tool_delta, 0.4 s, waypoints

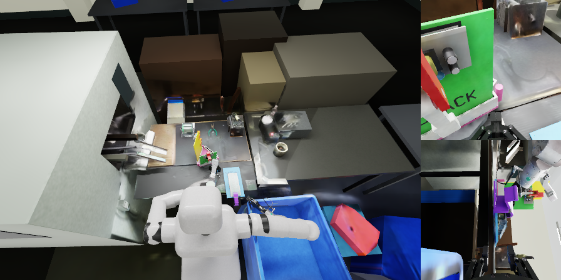R 247 1327 345, -75 0 67, -1 -100 -1, 29. L 21 1288 595, 16 44 88, 98 1 -18, 0. Camera 1330, -1 85 53, 100 2 0

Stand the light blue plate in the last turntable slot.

R499500517500500500501 L500501499500500500500
